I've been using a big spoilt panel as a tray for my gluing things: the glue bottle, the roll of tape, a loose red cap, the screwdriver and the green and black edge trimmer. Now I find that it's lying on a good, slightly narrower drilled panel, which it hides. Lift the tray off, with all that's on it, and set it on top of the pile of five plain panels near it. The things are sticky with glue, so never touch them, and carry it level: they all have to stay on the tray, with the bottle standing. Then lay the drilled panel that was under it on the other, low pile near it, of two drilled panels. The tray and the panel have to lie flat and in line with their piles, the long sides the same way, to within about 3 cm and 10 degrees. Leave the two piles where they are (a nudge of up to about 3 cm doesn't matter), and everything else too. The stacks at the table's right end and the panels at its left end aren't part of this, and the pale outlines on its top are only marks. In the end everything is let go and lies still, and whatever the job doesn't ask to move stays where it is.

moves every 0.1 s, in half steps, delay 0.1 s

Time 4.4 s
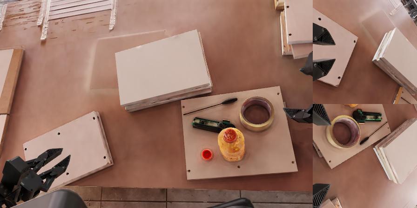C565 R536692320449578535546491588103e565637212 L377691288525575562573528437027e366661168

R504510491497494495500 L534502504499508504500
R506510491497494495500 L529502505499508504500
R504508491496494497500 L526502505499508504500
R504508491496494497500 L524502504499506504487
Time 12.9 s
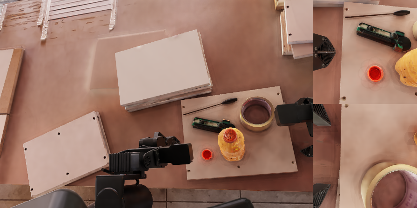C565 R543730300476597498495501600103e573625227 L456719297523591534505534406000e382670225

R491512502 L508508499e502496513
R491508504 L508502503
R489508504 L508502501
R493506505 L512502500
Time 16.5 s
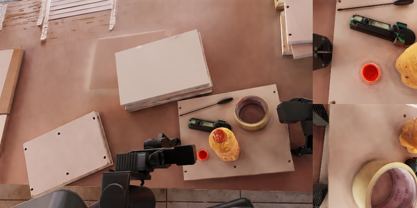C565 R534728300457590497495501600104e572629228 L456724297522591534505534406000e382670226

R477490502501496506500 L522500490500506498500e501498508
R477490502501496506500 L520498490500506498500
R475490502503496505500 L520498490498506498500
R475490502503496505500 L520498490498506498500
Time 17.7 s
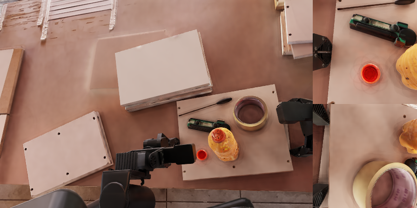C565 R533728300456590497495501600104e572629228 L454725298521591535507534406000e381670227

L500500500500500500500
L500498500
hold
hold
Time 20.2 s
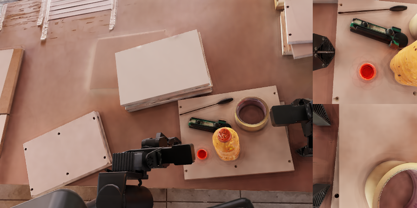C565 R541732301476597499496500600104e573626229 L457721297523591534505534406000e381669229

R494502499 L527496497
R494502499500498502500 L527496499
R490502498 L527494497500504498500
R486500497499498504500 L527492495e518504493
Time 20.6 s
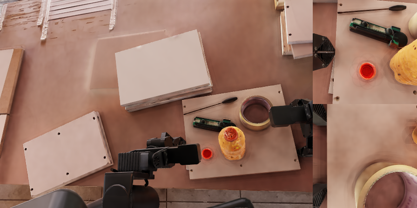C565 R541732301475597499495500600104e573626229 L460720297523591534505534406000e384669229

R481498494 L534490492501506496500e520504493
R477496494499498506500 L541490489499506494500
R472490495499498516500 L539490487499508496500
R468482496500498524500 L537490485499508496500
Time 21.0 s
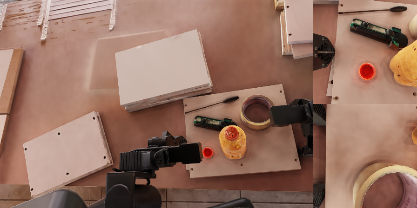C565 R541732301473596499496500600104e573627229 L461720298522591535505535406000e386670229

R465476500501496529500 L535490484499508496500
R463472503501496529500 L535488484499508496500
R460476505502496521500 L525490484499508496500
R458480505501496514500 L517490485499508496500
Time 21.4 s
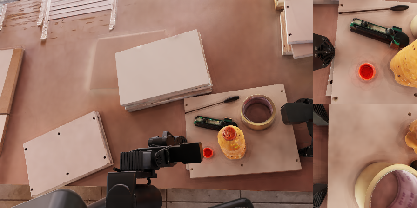C565 R540730300461592498496501600104e572628228 L461720298522591535505535406000e385670229

R458482505502496511500 L517490485499508496500
R460484505502496509500 L517490487499506496500
R460484505502498511500 L513492486499506496500
R463484503502498511500 L512492488499506496500
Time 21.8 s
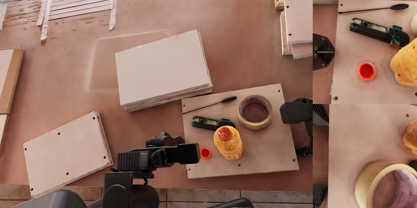C565 R537729300459591498496501600104e572628228 L459720298522591535505534406000e384669229

R464484506502498509500 L512492488499506496500
R466484506502498509500 L512492488499506496500
R466484506502498509500 L510492490501506496500
R468484506502498509500 L512492490
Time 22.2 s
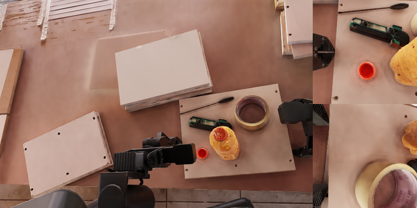C565 R535728300457590497496501600104e572628228 L457720297522591534505534406000e382669228

R472486507503498507500 L514492490
R477486506503498507500 L518496491
R479488506503498507500 L522500492
R479488506503496507500 L522502490
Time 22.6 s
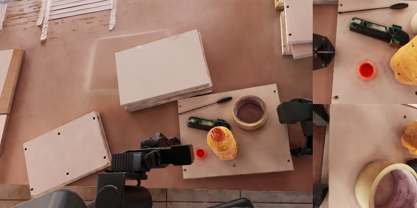C565 R534728300457590498496501600104e572629227 L456720297523591535505535406000e380670227

R479490504503496507500 L522504490
R479490504501498504500 L522506490
R479490502 L520506490
R479490502501496504500 L521506488
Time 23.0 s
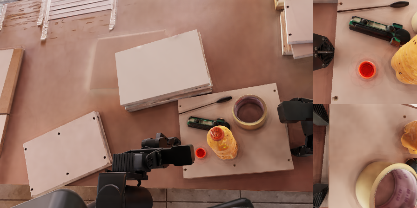C565 R534728301456590498496500600104e572629227 L456722298523591535505535407000e381670226

R479490502503496505500 L523506488
R479490502503498507500 L523506488
R479490502501496506500 L523506488
R480490500501496504500 L525504488
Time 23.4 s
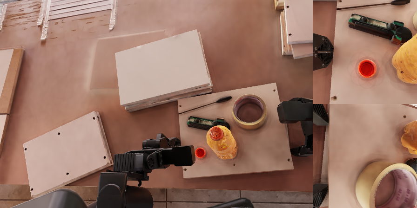C565 R534728301456590498496500600104e572629227 L456723297523591535504535406000e381670226

R480492500 L525500488
R480492500 L522496490e504498509
R480492500501498506500 L522496490e504498509
R480492500501498506500 L522494492
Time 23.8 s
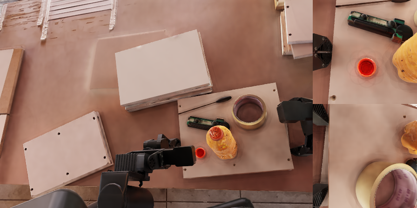C565 R534727301456590498496500600104e572629227 L456725297523591535505535406000e381670226

R480492500501496504500 L522492492
R480492500 L522492492
R480492500 L522494492
R480492500501498504500 L522494492
R476490500501496506500 L524488490499506496500
R474488499501496506500 L528484491499506494500
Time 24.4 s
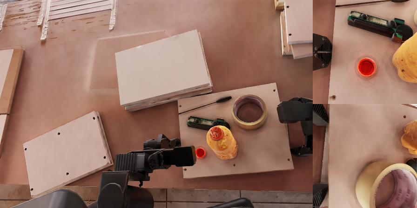C565 R534728301456590498496500600104e572629227 L456725297523591535504534406000e380670226

R471488501501496506500 L532480492501510484500
R469488500501496508500 L536476490502514476500
R465488500502496509500 L538474491503514474500
R464486499502496509500 L541470489503514474500
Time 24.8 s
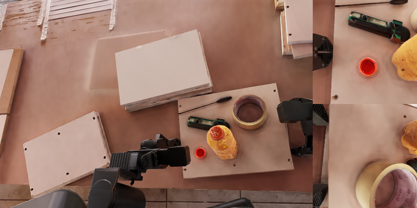C565 R534728301456590498496500600104e572629227 L457724297531589533505534406000e377670223

R465486500502494509500 L541464489504512480500
R467486502502494509500 L540460491502510488500
R469488500503496507500 L542458494504510491500
R469488500503496507500 L540456495504510489500
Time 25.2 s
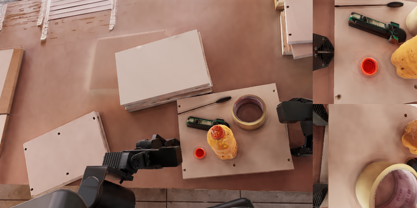C565 R534728301456590498496500600104e572629227 L456723297537587532505533406000e374670220

R467482500502494509500 L540456493504510489500
R467476500501494508500 L538460493504510491500
R467466500501494508500 L536454492504510489500
R469458500503496507500 L536446494505510487500
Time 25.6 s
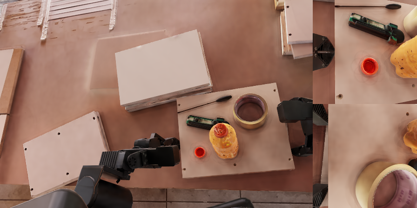C565 R534726301456590498496500600104e572628227 L457720297540586532505533406000e373670220

R472448499503496507500 L536436494505510485500
R472444497501494506500 L534432492503512482500e486494508
R472442499503494507500 L534430492505512485500e488494510
R469440500503496507500 L529428495506510487500
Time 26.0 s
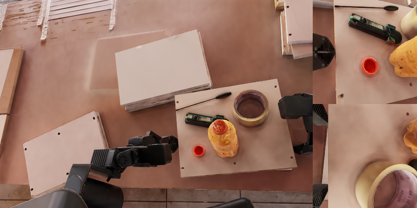C565 R534718301457590498496500600104e573626224 L457712297546583531505533406000e370669220

R470444496501496506500 L530430493504508489500
R470446498502494509500 L528434493503508492500
R472456499502494509500 L530442493503508494500
R476462500501494506500 L532448494505508495500
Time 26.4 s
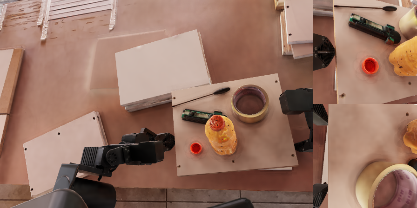C565 R533710301456590498496500600104e573625221 L456704297548582531505533406000e368668222

R476474498501496504500 L532462494505506493500
R474484497501496504500 L531470496505506493500
R474490497501494506500 L530476493503506494500
R474490497501494506500 L530476491503508494500
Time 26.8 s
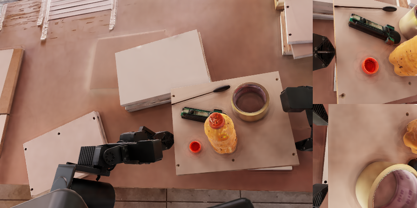C565 R534707301456590498496500600104e573624220 L457701297548582531505533406000e368667223

R474490497501494506500 L532476494503508494500
R474490497501494506500 L532476494503508494500
R474490497501496506500 L530476493503506494500
R474490497501494506500 L530478493503506492500
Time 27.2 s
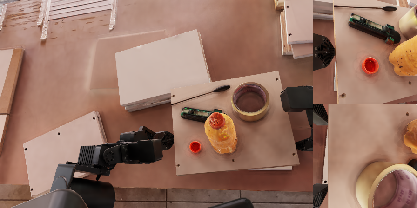C565 R534707301456590498496500600104e573624220 L457701297548582531504533406000e368667224

R474490497501494506500 L530478493503506492500
R474490497501494506500 L530478493505508495500
R474490497501494506500 L530476493505508495500
R464490508503494507500 L522476500505508495500
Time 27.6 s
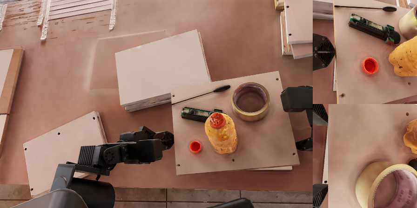C565 R534707301456590498496500600104e573624221 L457701297548582531505533406000e368667224

R456490516503494507500 L515478509503506494500
R452488520503494507500 L510480512503506494500
R451486521503492507500 L508482512503506494500
R449486521503492507500 L508482512503506496500
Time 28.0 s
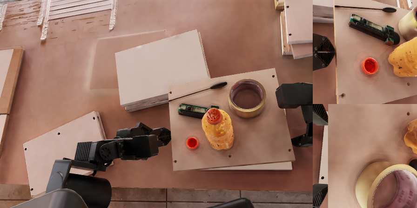C565 R531708304456590499496500600104e574624224 L454700300549581532506533406000e367667224

R451486521503492507500 L510480512503506496500
R457488514501494506500 L515480509503508494500
R455488514501494506500 L515480509505508495500
R452488516503494507500 L512482510505506495500
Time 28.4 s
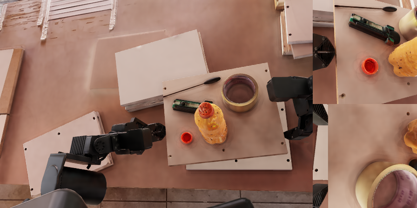C565 R527707308457590499495499600104e574624229 L450700304548582532506533406000e366666225

R452486520503492507500 L512480510503506494500
R452486520503492507500 L512480510503508494500
R452486520503492507500 L512480512503508494500
R452486518501494508500 L512482512503508494500
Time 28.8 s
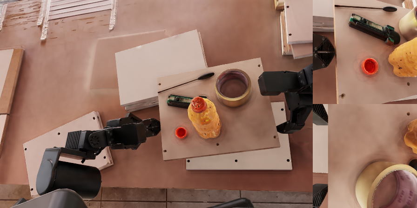C565 R524707313457590500494497600104e574622235 L447701308548582533507534406000e364665225

R457486512501494506500 L517480509503508494500
R457486514501494506500 L517480509503506494500
R452486516501494506500 L514480511503506494500
R452484518503492507500 L514480511503508494500
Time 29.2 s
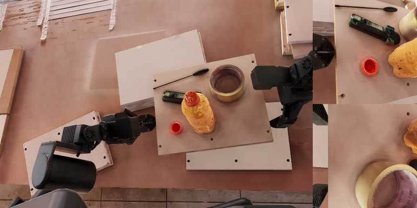C565 R520708317456590499494498600104e574621240 L443701311548582533508533406000e363664226

R452484518503492507500 L514480511505508495500
R452484518501494508500 L514480511505508495500
R452484518501494508500 L516480513503508494500
R456484516501494506500 L518478512503508494500
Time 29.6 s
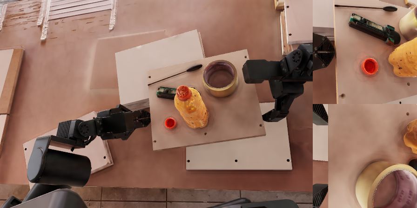C565 R516708321456590499493497600104e574619247 L439701315547582533508534406000e361663227

R454484516501494506500 L518478512503508494500
R452484518501494508500 L516478511503508494500
R450482519502492509500 L516478513503506494500
R448482519502492509500 L514480515505506495500
